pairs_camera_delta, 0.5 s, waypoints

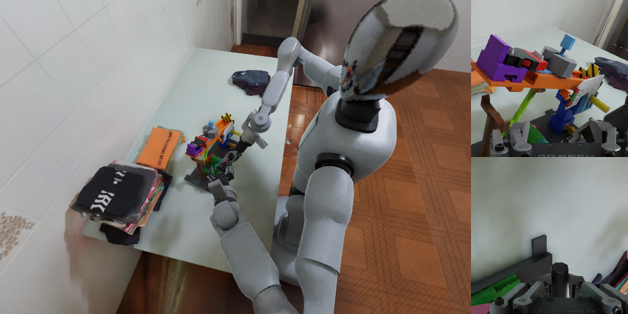R -60 61 1072, -59 74 31, -35 11 -93, 18. L -68 30 917, -15 -53 83, 91 -40 -9, 67. Camera 1041, 0 -57 -82

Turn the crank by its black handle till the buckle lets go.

R: position x=+1 y=-5 z=-3 rotation rx=+0.0 ry=-0.2 rz=+0.2 grip=-18 | L: position x=+0 y=+0 z=+0 grip=+1
